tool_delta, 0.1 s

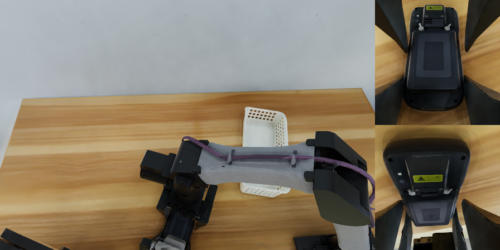R 17 696 153, 1 100 -7, 95 -3 -31, 75. L -2 707 104, 31 29 90, 95 0 -33, 72. Camera 725, 4 85 53, 100 -4 0

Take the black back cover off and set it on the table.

R500500493503503500501 L497499499500497500459
